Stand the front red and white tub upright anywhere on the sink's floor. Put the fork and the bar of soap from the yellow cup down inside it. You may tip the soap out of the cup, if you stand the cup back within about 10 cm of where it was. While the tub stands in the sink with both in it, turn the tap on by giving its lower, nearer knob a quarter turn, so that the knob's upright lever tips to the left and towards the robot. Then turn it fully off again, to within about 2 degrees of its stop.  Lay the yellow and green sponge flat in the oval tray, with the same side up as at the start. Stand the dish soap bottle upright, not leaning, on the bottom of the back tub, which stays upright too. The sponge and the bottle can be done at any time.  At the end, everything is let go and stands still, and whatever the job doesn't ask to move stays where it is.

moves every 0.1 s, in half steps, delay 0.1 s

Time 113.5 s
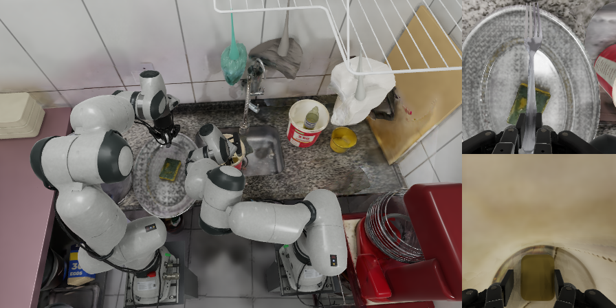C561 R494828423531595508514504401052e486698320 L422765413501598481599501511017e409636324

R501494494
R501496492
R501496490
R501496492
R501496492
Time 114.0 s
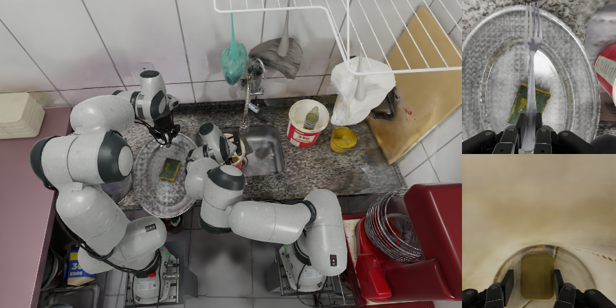C561 R493828422531595507514503401052e486697321 L422765413501598481599501511017e409636324

R502498496
R502498496
R504500498
R504500498
R504500498
R504500498
R504500498
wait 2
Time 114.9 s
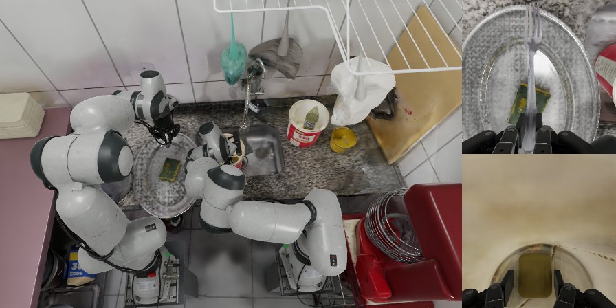C561 R494827422531595506513502401052e486697320 L422765413501598481599501511017e409636324

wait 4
R494486499
R490474499
R486462499
R485454494
R485452492
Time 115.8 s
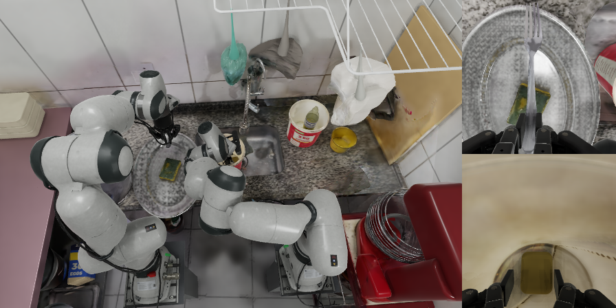C561 R492824422532595507515503401052e486695319 L422765413501598481599501511017e409636324

R485452492
R487452493502506502500
R487454493502506502500
R487454491502506502500
R487454489500506502500
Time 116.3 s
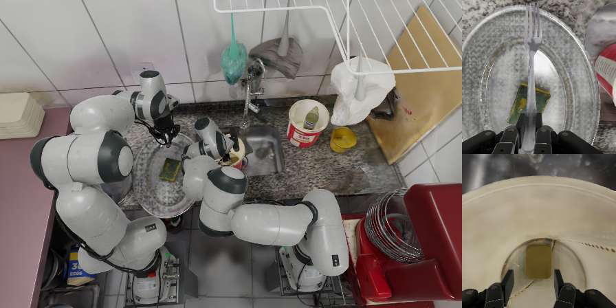C561 R489815422531595508515503401052e486690316 L422765413501598481599501511017e409636324

R485454488500506502500
R485454490500508502500
R485454490502508502500
R483452490502508502500e503480476
R479444486502510502500
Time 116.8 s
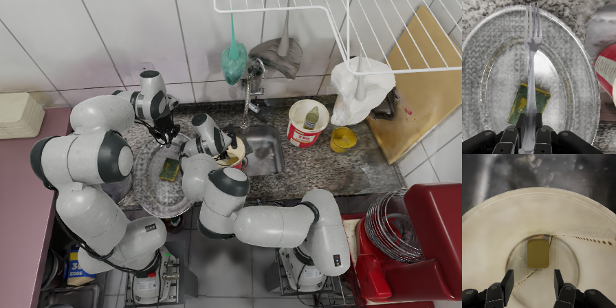C561 R487807421530595508514504401052e487685313 L422765413501598481599501511017e409636324

R476438483504510502500
R468428479505514507500
R465420474507518509500
R472438477505516507500
R473444471507520511500
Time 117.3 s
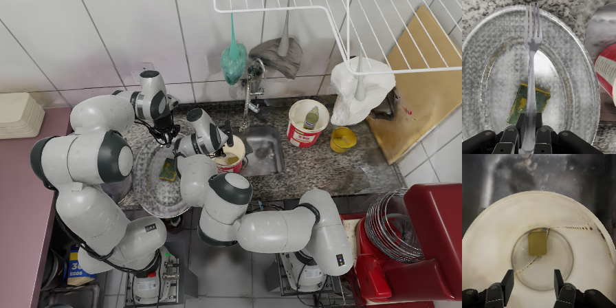C561 R481794418527596509508507401052e489680306 L422765413501598481599501511017e409636324

R473450467507524513500
R476462463509526513500
R476470461510528515500
R478484463510528517500
R479496468512528517500
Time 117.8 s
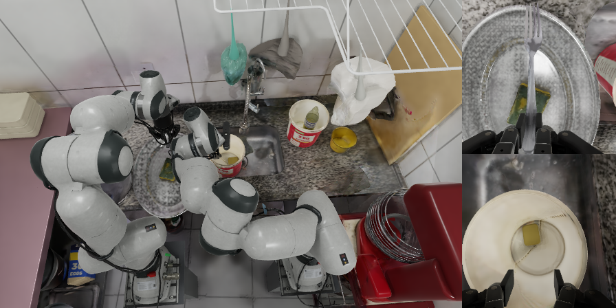C561 R478787412523597510495511401052e491674299 L422765413501598481599501511017e409636324

R483502474514528520500
R484506478516528520500
R488504481516528520500
R490502483516528520500
R496500485516526520500
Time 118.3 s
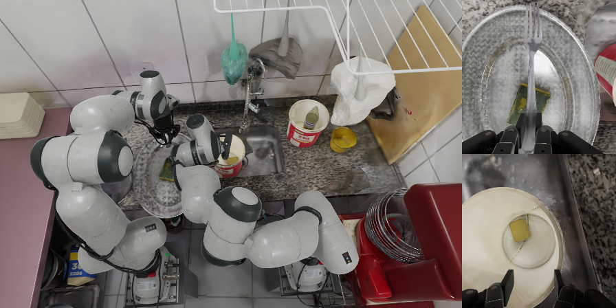C561 R476789406516598513479516404052e493672293 L422765413501598481599501511017e409636324

R497498488518526520500e508494461
R503498488518526520500e510494461
R509496489518528520500
R515494492518526520500
R519494496518526520500
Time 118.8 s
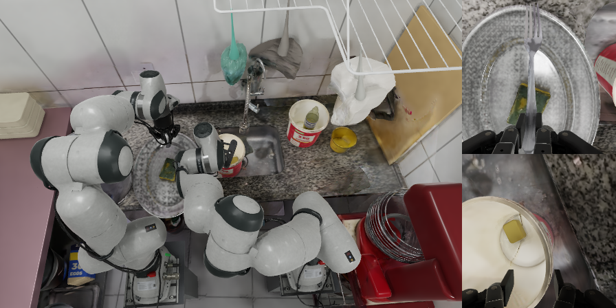C561 R478790402510598519465521409052e494671287 L422765413501598481599501511017e409636324

R522492498518524520500
R524490501516522520500
R528488503516522520500
R530486503516520520500
R530486505514518518500 L526490487496502496490
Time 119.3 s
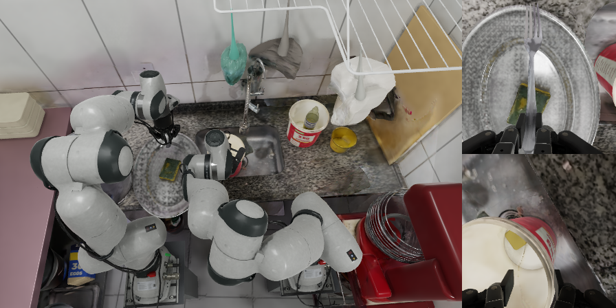C561 R484790401504597525452524416052e497669283 L422765413501598481599501511017e409636323

R529486507514514516500 L551480473493504489490
R527486509512512515500 L573470459491504487490
R517486510511508511500 L561470460491504491490
R519486510511508511500 L561464456491504491490
R521486512511508511500 L565462453489504491490
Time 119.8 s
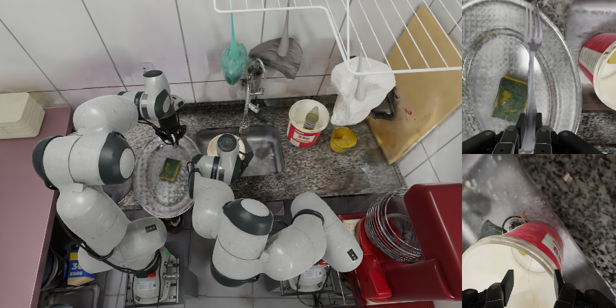C561 R490789401500596529445524420052e499665283 L432763409508597478599494509017e410636322

R525484513513510511500 L574462447487506489490
R519486512511508509500 L557468456489504491490
R519486512511508509500 L563472458489504493490
R519484514511506511500 L569472459487502493490
R524484517513508511500 L581472456485500490490
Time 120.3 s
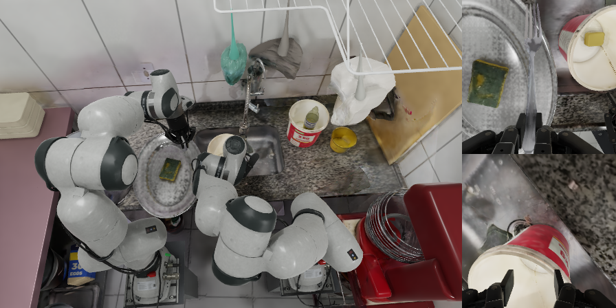C561 R495788401497594533441525423052e500663284 L445759403514595471599488507017e413635320

R519484514511506509500e504494500 L562476464487500493490
R520484518511506509500e504494502 L566482469485496494490
R524482521511506509500 L571488473482494496490
R526480523513506509500 L581492474480492496490
R535478530513508511495 L592504482478488498490
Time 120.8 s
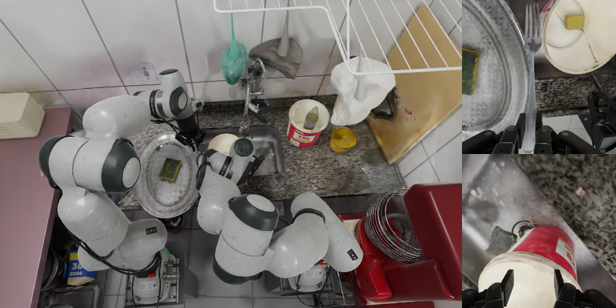C561 R499788402494593536438524426052e501662285 L458756397519592465598483508017e414636322

R543476535514508516495 L598514486476484499490
R535478532513508511500 L571514493480486500490
R544474545512506515500 L564520501480484502490
R550470558514504520500 L559524508479482506490
R546472557512502517500 L551520509481484506490
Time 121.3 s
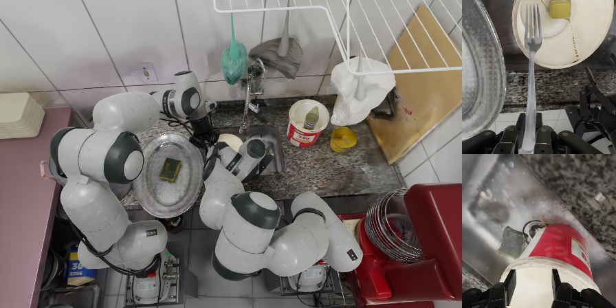C561 R507785406488590541434524429047e501661287 L471759396522588458597483516017e415639330

R547468569510498519500 L549526511481484508490
R542466579510494521500 L545530515481484510490
R541462589510492523500 L540536518483484512490
R530466576510494519500 L528530517485488512490
R525462583510492517500e499498564 L528536521485488512490
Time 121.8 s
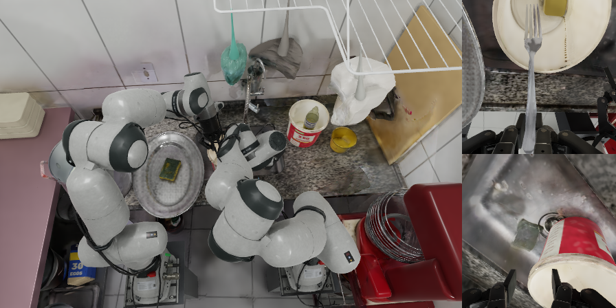C561 R517781417478587543435519427047e501660296 L480765398525585453596487526017e415645339

R517456588510490517500e503496569 L530542523485486512490
R516452594510488519500 L531548525484486514490
R522442597508486519500 L531554525484486514490
R525436591506488519500 L528556525487488513490
R523436583504488517500 L524552525487488513490
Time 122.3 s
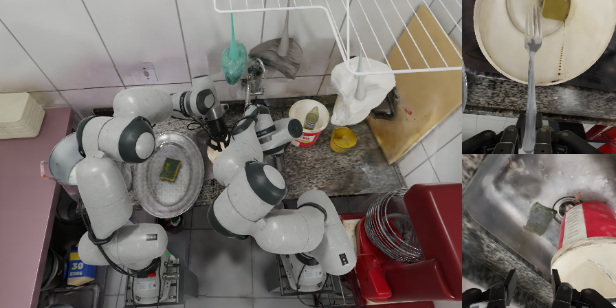C561 R521774429465583544439515423047e503658308 L487774401525582449594493534017e417653348

R514448562505492513500 L514536520491492511490
R509452551503494510500 L510532519493494511490
R504458541501496508500 L506528517493494509490
R502460536501496508500 L504526517493496509490
R504462535501496506500 L503524514495496510490
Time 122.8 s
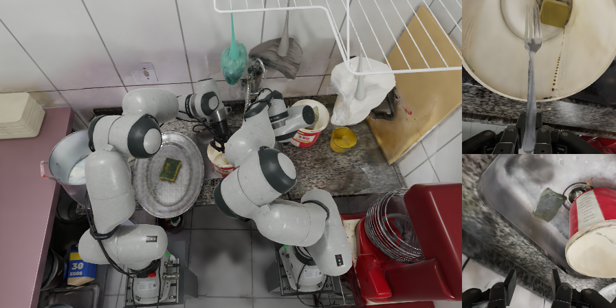C561 R523766437458580542441511420047e507654315 L490781404526581447592496538017e419660355

R507466533501498506500 L501522512495496510490
R507470531 L501518510495496510490
R507472531501500506500 L499516510495498510490
R507472529 L499514510497498508490
R507472529499500506500 L499514508497498508490
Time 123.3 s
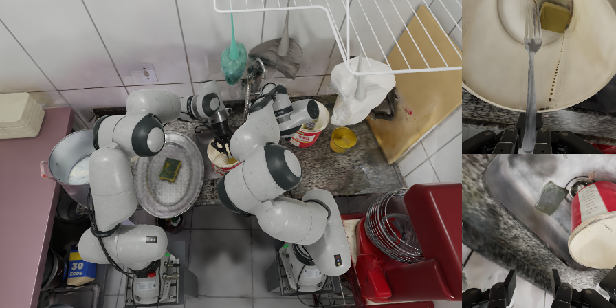C561 R524762439455579542442510419047e510653317 L490785405526580446592497539017e420663357

R505476527 L497510508497498508490
R504480523 L497506506497498508490
R504484521 L497502506497498508490
R502486518 L496500504497498508490
R502488518 L496500504497500508490
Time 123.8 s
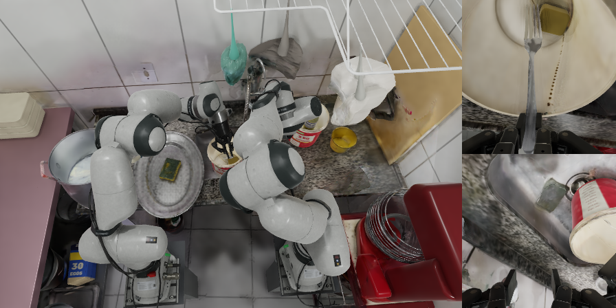C561 R525761440453578541443509418047e511652319 L491786406526580446592497540017e420665358

R502488518 L496500504497500508490
R502490516 L496498502499500508490
R503494510 L498500502
R501498506
hold
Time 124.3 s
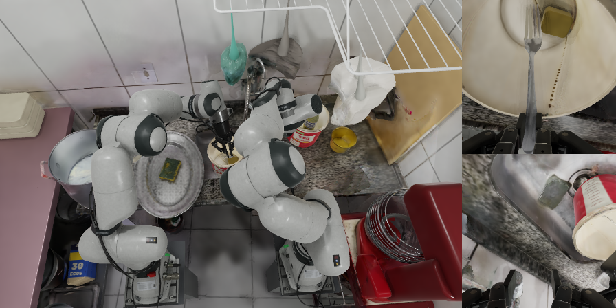C561 R525759443453578542442508419047e511652319 L490786406523580445592501540017e421666359

hold
R502504498
R502504498
R502504498
R502504498
R502504498
R500504498
hold
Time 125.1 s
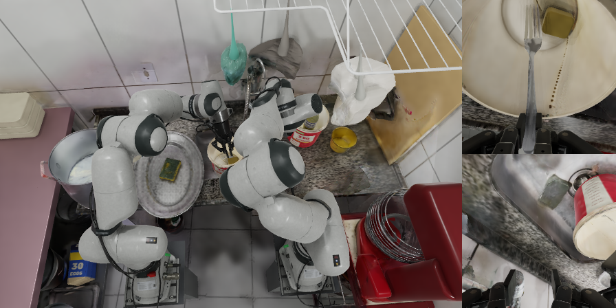C561 R525759443453578542442508419047e511652320 L490786406523580445591501540017e421666359

hold
hold
hold
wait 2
R505474511499498506500 L501522506498498500490
R512446523499496510500 L503546512
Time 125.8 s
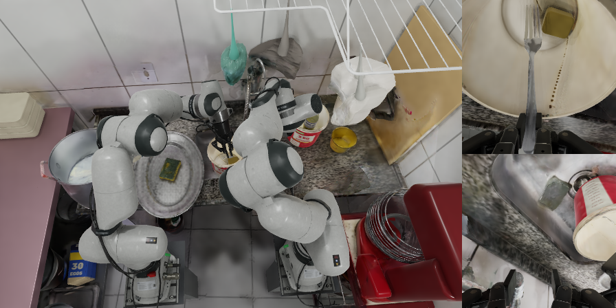C561 R525759442453578541442508419047e511652320 L490786406523580445591501540017e421667360

R517432532499496512500 L504558517
R520412538498496516500 L504564521
R520404538498496520500 L506562523500498500490
R517406534498496520500 L507552525
R510428523500496516500 L508536523
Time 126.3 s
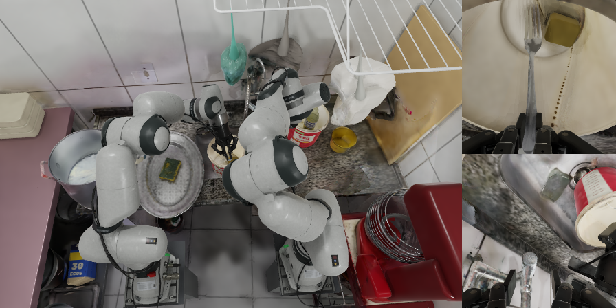C561 R528747448448576539443503418047e514651322 L489795407523579443591504541017e421672362

R504454515501498512500 L508522519
R499474506501498508500 L504514517
R498484504499498506500 L503512514
R500486504 L503510512
R500486504 L503510512
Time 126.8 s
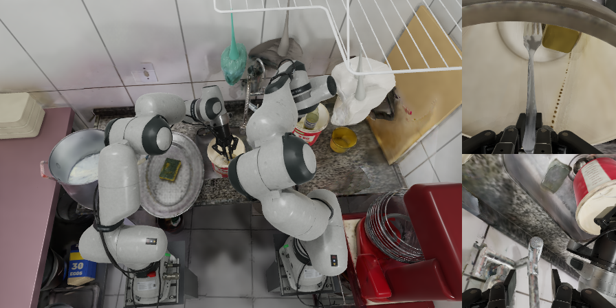C561 R529743449445575538444501417047e517648323 L490797408523579443591503541017e422674364

R502486504 L503510510502498498518
R502488504 L503508506502498498518
R502492502 L502506504502500498518
L502502500500500500511
hold
